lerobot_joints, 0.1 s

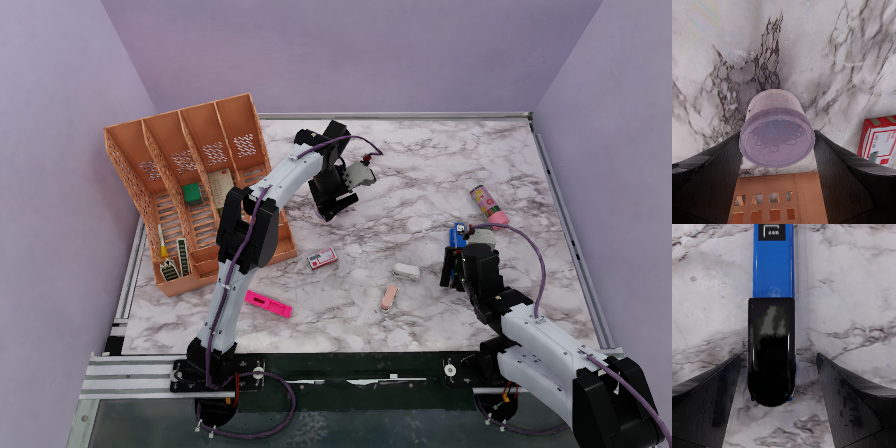R joints 19 52 12 -2 18 16, 236 -271 22, 76 -8 -65, -10 -100 2, 68. L joints -30 135 121 -67 13 42, 404 60 45, 2 -27 -96, -95 -30 7, 60. Camera -146 58 961, 48 -2 -88, -2 -100 2
{"right_j1.pos": 19.1, "right_j2.pos": 52.5, "right_j3.pos": 11.9, "right_j4.pos": -2.4, "right_j5.pos": 18.4, "right_j6.pos": 15.8, "right_grip.pos": 79, "left_j1.pos": -30.4, "left_j2.pos": 135.1, "left_j3.pos": 120.8, "left_j4.pos": -66.6, "left_j5.pos": 12.6, "left_j6.pos": 41.9, "left_grip.pos": 70}

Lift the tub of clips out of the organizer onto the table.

{"right_j1.pos": 18.5, "right_j2.pos": 53.3, "right_j3.pos": 11.0, "right_j4.pos": 1.2, "right_j5.pos": 18.4, "right_j6.pos": 15.7, "right_grip.pos": 79, "left_j1.pos": -30.4, "left_j2.pos": 135.1, "left_j3.pos": 120.8, "left_j4.pos": -66.6, "left_j5.pos": 12.6, "left_j6.pos": 41.9, "left_grip.pos": 45}
